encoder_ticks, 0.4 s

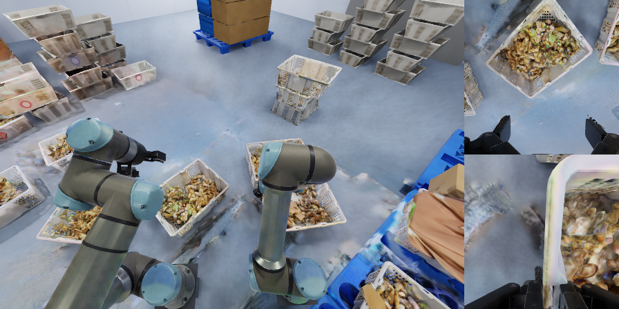R joints 82 -52 121 -148 -93 166, 454 -200 151, -21 -3 -98, 11 -99 0, 15. L joints 73 -126 113 -103 -82 -14, 376 313 703, 45 2 -89, 1 100 2, 88. Camera -41 8 1238, 63 -1 -78, -3 -100 -1
2975,1460,3426,366,989,3937,15,2873,617,3332,873,1117,1888,88

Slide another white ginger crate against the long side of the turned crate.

2982,1464,3421,368,993,3943,0,2873,617,3332,873,1117,1888,88
